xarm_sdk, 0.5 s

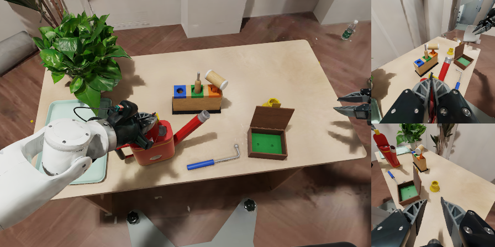R 461 -447 190, 45 62 -64, 80 -60 -1, 30. L 431 124 241, 54 -62 -57, -75 -66 0, 0. Camera 93 63 817, 48 -4 -88, -8 -100 0
right.set_servo_cartesian([460.6, -447.2, 190.4, -179.4, -50.1, 53.0])
right.set_gripper_position(308)
left.set_servo_cartesian([430.5, 124.0, 241.1, 179.5, -55.2, -48.2])
left.set_gripper_position(0)

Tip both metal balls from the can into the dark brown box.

right.set_servo_cartesian([461.1, -447.0, 190.6, -179.5, -50.2, 53.0])
right.set_gripper_position(317)
left.set_servo_cartesian([388.3, 148.6, 223.3, 182.9, -57.4, -42.8])
